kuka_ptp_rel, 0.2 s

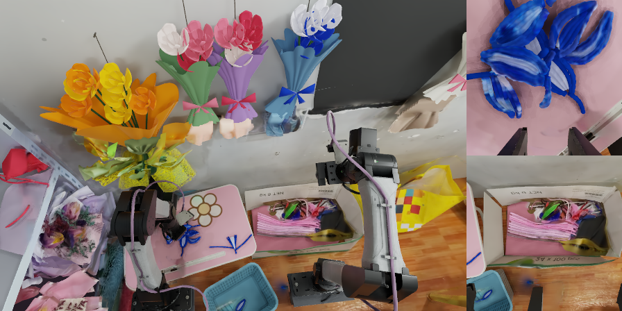R joints -14 75 89 -79 -6 -11, 272 -324 771, 44 -1 -90, -2 -100 0, 90. L joints -4 119 44 -17 0 40, 260 258 382, -4 1 -100, -69 -72 2, 26. Camera -93 12 1455, 57 -3 -82, -10 -99 -3

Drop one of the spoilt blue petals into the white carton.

L: PTP_REL {A1 -0.15, A2 2.59, A3 -1.15, A4 4.14, A5 -0.19, A6 2.31}
L: GRIP(24.7)
